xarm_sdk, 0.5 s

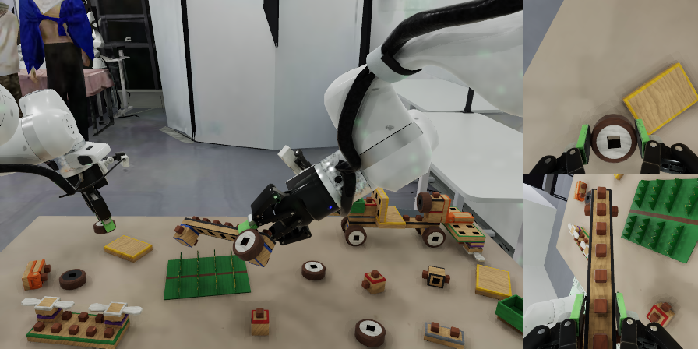R 487 -10 169, 0 83 -55, 34 -52 -78, 32. L 760 352 45, 5 -30 -95, -83 -55 13, 51. Camera -138 -20 528, 93 -1 -36, -1 -100 0
right.set_servo_cartesian([487.5, -9.6, 168.7, -125.2, -16.6, 11.4])
right.set_gripper_position(334)
left.set_servo_cartesian([760.2, 352.0, 44.7, 172.3, -16.2, -54.2])
left.set_gripper_position(537)

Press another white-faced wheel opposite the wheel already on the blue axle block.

right.set_servo_cartesian([470.7, -6.6, 172.6, -153.5, -41.0, 52.6])
right.set_gripper_position(5)
left.set_servo_cartesian([678.9, 247.4, 96.7, 153.3, -7.5, -25.1])
left.set_gripper_position(117)
